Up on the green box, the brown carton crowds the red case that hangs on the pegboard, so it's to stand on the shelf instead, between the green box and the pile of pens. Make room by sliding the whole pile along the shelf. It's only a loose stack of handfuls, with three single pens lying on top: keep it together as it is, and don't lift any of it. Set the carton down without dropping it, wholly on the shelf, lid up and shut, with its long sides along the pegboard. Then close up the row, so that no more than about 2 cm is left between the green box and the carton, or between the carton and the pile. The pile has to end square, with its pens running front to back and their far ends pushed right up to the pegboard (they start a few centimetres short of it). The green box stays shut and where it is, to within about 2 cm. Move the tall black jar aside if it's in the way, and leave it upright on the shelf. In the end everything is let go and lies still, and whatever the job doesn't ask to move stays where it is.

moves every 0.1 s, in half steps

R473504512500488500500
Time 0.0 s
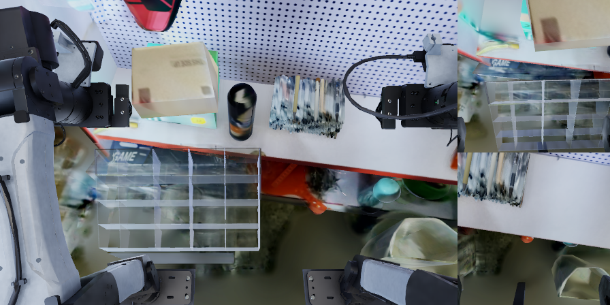C565 R578621324506589544600496493098 L439619327503587550600499496098

R443510521502478500500
R422514531502470502500
R416518535502468502500
R418516537502468502500
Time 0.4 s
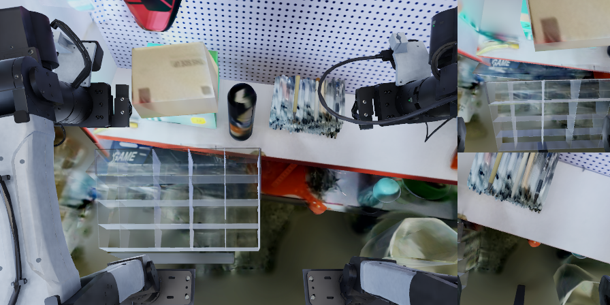C565 R569623327500589545600496507098 L439619327503587550600499496098

R416516537502468502500
R414516537502468502500
R414516537504466502500
R414516537504466504500
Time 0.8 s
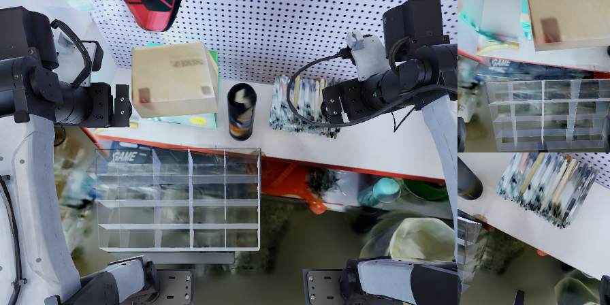C565 R554626333491589545596496526098 L439619327503587550600499496098

R412514537504466504500
R410514537504464504500
R408510538504462504500
R406504540506460506500
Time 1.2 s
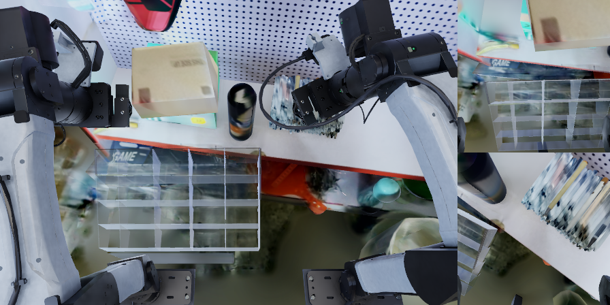C565 R544630338485590541591497540098 L439619327503587550600499496098

R404496540508460506500
R404496538510460507500
R406504538508460506500
R410512539506458506500
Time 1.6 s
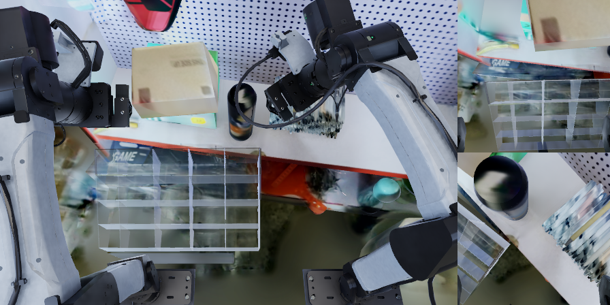C565 R531633344476589539583497556098 L439619327503587550600499496098

R416514539506460506500
R439508526506470506500
R455510519506474506500
R465510518506476508500
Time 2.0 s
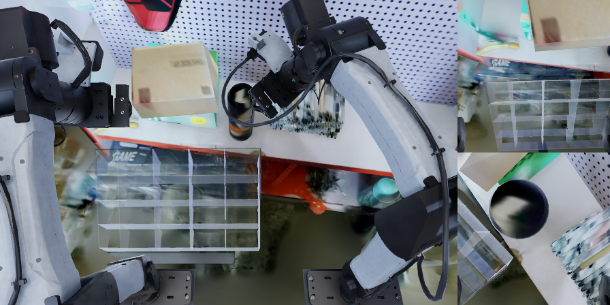C565 R522637350470588537573496568098 L439619327503587550600499496098

R467520520504476506500
R469528518500478506500
R473526514500482504500
R477520509500484504500
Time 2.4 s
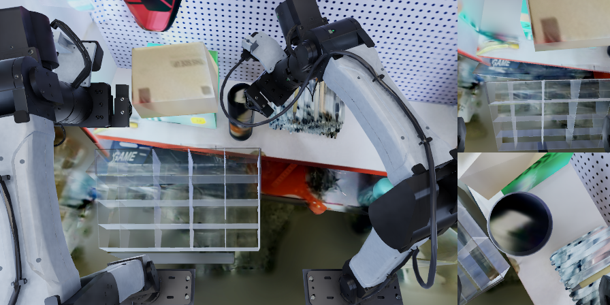C565 R520640353467587535568496573098 L439619327503587550600499496098

R480518507500486504500
R480520505498486504500
R480524503496486504500
R480526503496486502500
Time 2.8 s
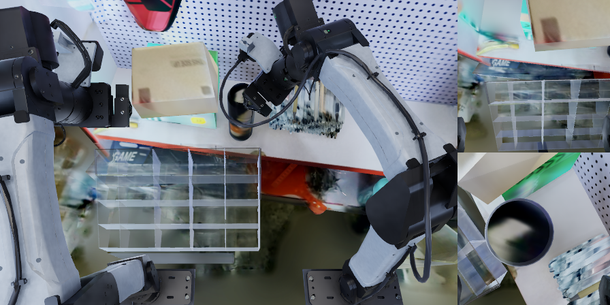C565 R518642355465587535564495576098 L439619327503587550600499496098

R484520501496488502500
R488514499496490502500
R488508497498492504500
R490506497498494504500
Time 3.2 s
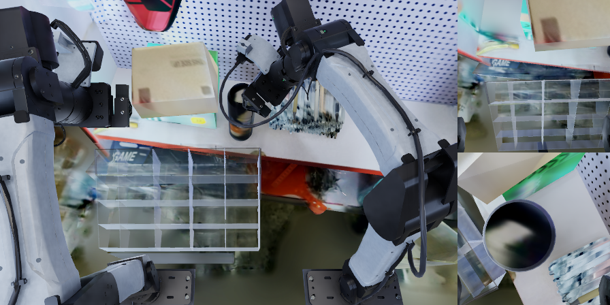C565 R517644355464587534562495578098 L439619327503587550600499496098

R490506497498496504500
R490504495496496504500
R492504494496496502500
R494504494
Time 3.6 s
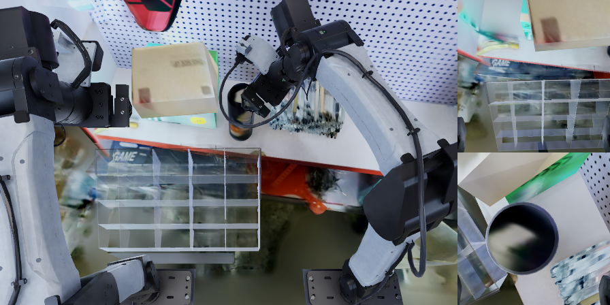C565 R517644355463587533562497579098 L439619327503587550600499496098

R496504496
R498502496
hold
hold
R486526505
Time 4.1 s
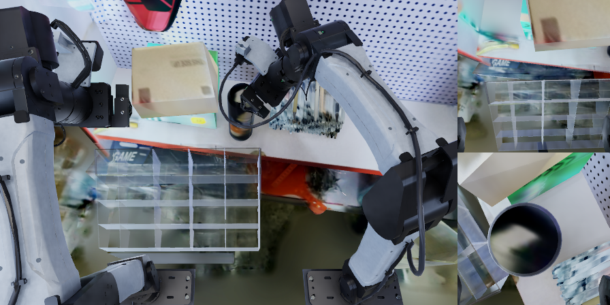C565 R516645355462587532561497579098 L439619327503587550600499496098

R475552512
R477552513
R473564520
R472560530504504502500
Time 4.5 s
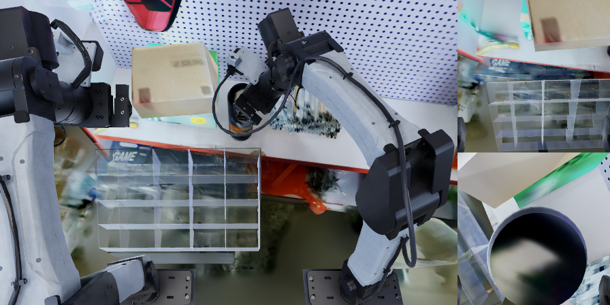C565 R512654355462588528559499581098 L439619327503587550600499496098

R478542527506506502500
R478544529506506502500
R480542529508506502500
R488530527508506502484
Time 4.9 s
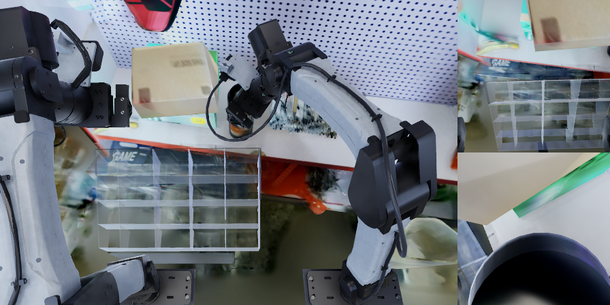C565 R508660357461588529558499581098 L439619327503587550600499496098

R493520520506506500484
R501506518506508500491
R503500516506508500500
R505500512504508498500
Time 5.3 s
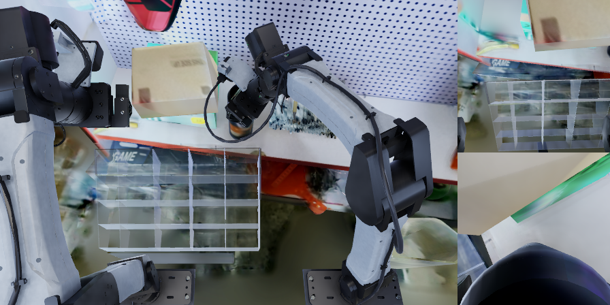C565 R507663359460587530559499581083 L439619327503587550600499496098

R507502510504506498500
R506502508502506498476
R504502504502504498476
R502498504502502498487
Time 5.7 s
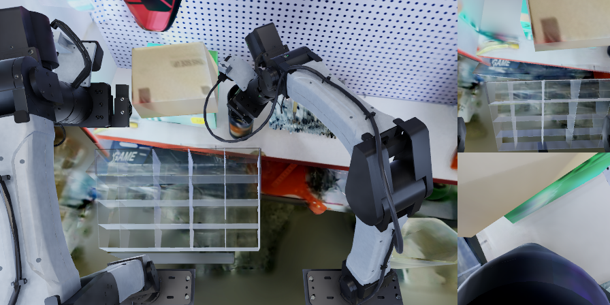C565 R507663359462587531560498580069 L439619327503587550600499496098

R502498502502500500490
R502498502502500500491
R502498502502500500491
R504462502
R504426500
R512388499
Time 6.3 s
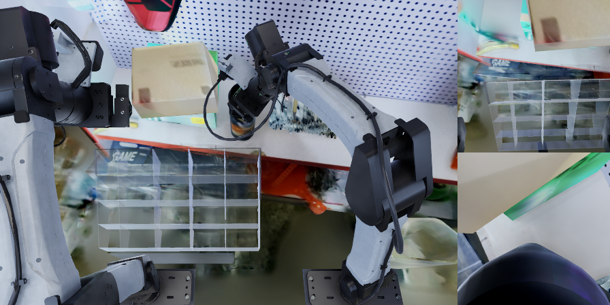C565 R508662359463588531561498579069 L439619327503587550600499496098

R514360501502502502490
R530354492500506502490
R545364481496508500490
R545416477490508499490
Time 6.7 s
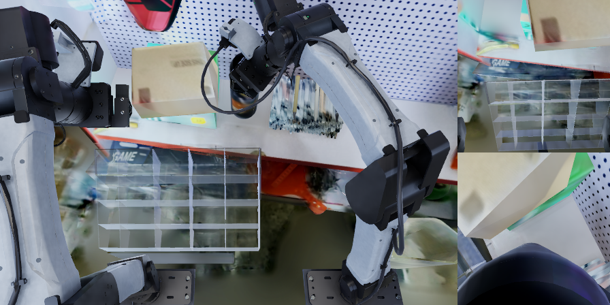C565 R509639361462585537562494578069 L439619327503587550600499496098

R535462478488506499490
R517498479488502499490
R507504486490500499490
R502496492
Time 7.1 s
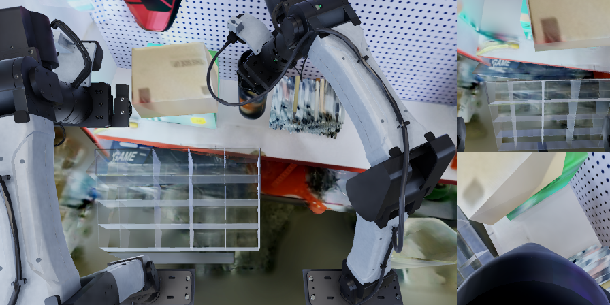C565 R513635359465587534564496576069 L439619327503587550600499496098

R502492496
R500486498
R498482502502500506490
R498484502502500506490
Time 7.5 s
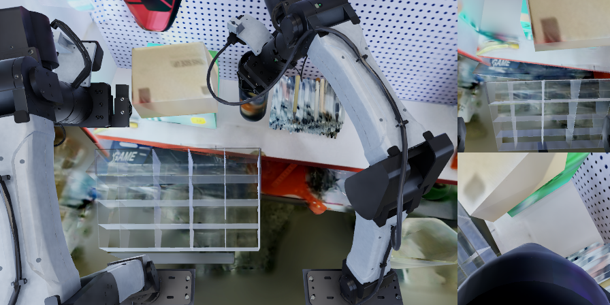C565 R514635358466588533564497576069 L439619327503587550600499496098

R498490502
R498492500
R496494498
R496498498
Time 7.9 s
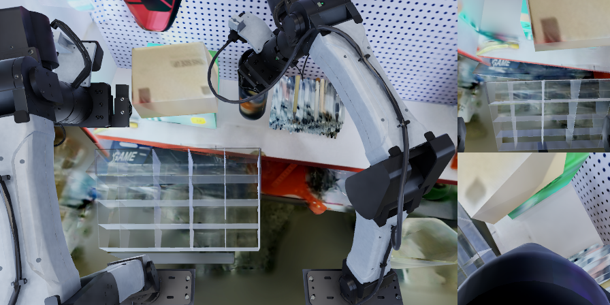C565 R514634359464587533565497576069 L439619327503587550600499496098

hold
hold
hold
hold
R530498500502508500490
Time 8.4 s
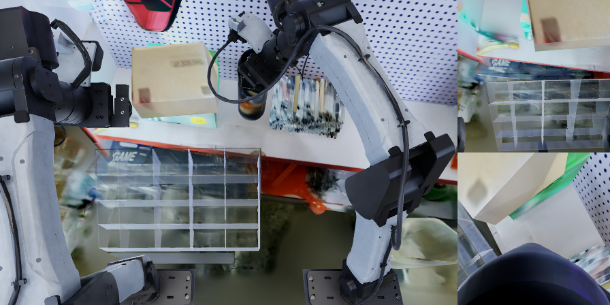C565 R513634358464587533565498576069 L439619327503587550600499496098

R560498498502514500490
R588498499502522500490
R576486499506518500490
R572478500508518502490
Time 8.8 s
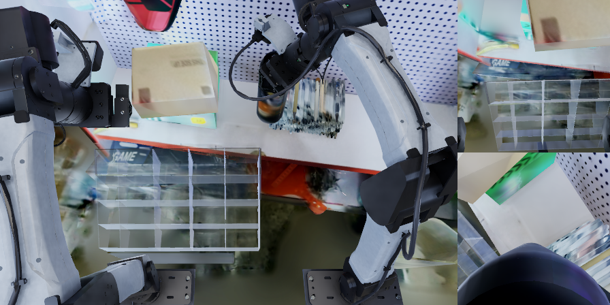C565 R524636358468588534572500570069 L439619327503587550600499496098

R572480500508518500490
R582490497506520500490
R570492498506518500490
R572490498506518500490
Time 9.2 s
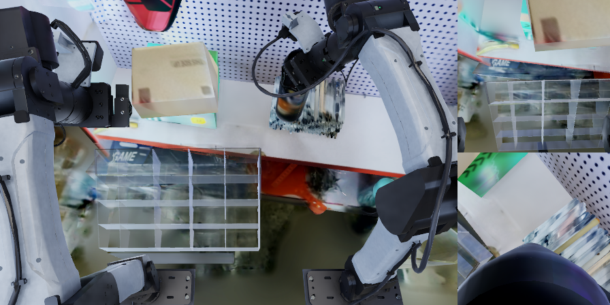C565 R537635358472588538579499561069 L439619327503587550600499496098

R574488498506518500490
R584490497506520498490
R570490496506516498490
R570492496506516498490
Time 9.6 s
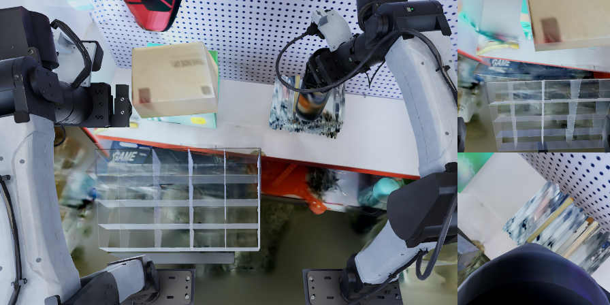C565 R549634358476588542586499551069 L439619327503587550600499496098

R572492496506516498490
R584494495504518498490
R572492496504514498490
R570494494504514498490
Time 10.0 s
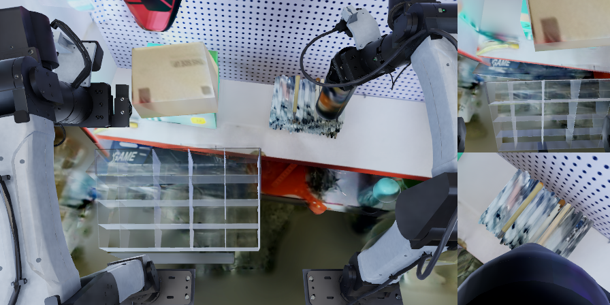C565 R562634358481588545591499541069 L439619327503587550600499496098

R570494490504514498490
R578492489504516498490
R568492490504512498490
R568494490504512496490
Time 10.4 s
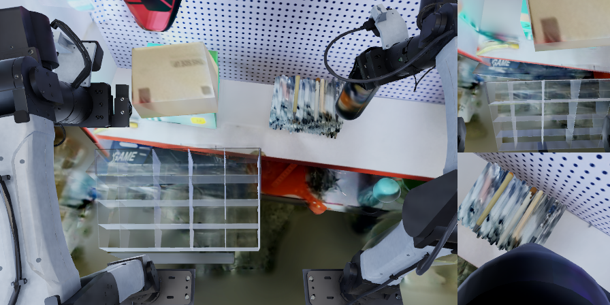C565 R573634357485587546595499532069 L439619327503587550600499496098

R568492492504512496490
R578492491502516498490
R566492494502512498490
R570494496502514498490
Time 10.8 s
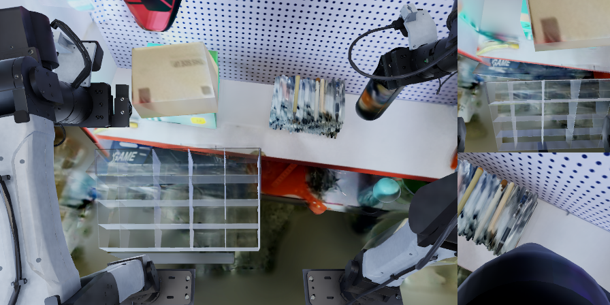C565 R584633356491587548598498522069 L439619327503587550600499496098

R570502500500512498490
R580510501498516498490
R566514502498512498490
R568518500498512498490
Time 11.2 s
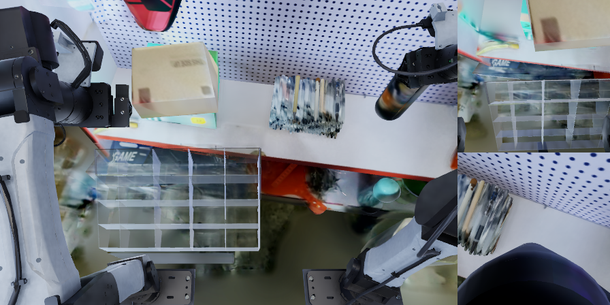C565 R597633355496587550599498511069 L439619327503587550600499496098

R570518502498512498490
R582520505500516498490
R571518508500514498490
R571522508502514496490
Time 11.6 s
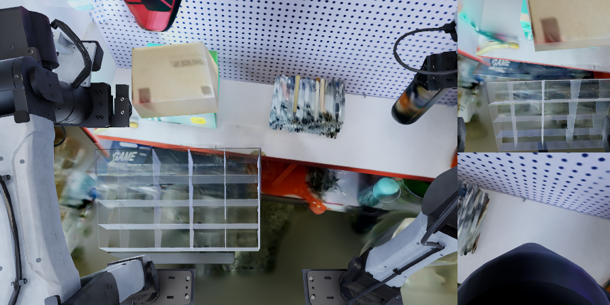C565 R608636354500588548600499501069 L439619327503587550600499496098

R575522512502514496490
R587524513502516496490
R575522512502514496490
R575528510502514496490
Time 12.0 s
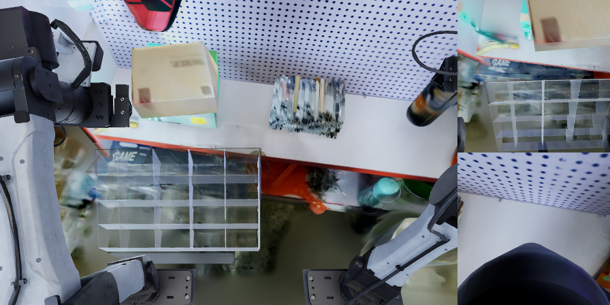C565 R619640354504587548600499492069 L439619327503587550600499496098

R573532510502514496490
R583540511502518496490
R565532512502514496490
R551546509502512496490
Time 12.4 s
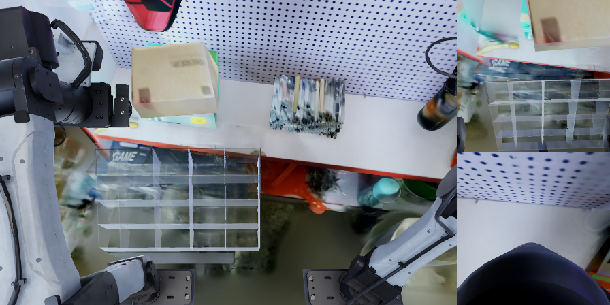C565 R629645354508588548599500485069 L439619327503587550600499496098

R535554510502508494490
R527568508502506494490
R520568505500504496490
R516552507502504494490
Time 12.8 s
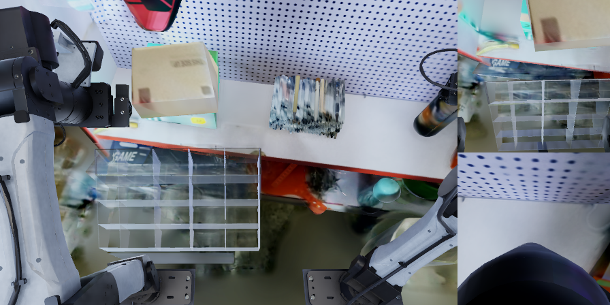C565 R630654355508588547599500483069 L439619327503587550600499496098

R516538507504504492490
R516532505502504492490
R514524501502502494490
R512518501502502494490
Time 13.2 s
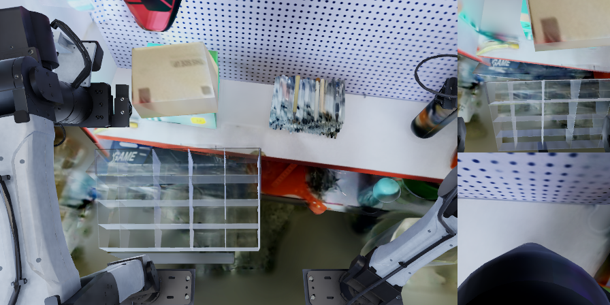C565 R631659355509587548598500482069 L439619327503587550600499496098

R512522499500502494490
R508526498
R508526498
R508526498
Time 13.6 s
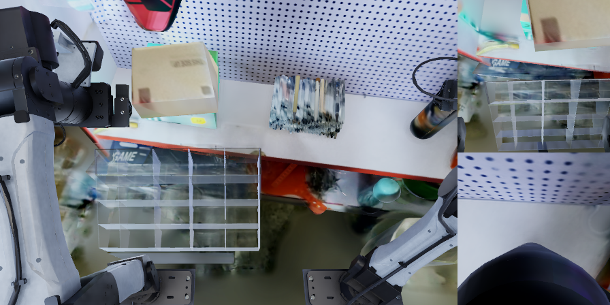C565 R631661356509587549598500482069 L439619327503587550600499496098

R508520496
R508516496
R508512496
R508512496
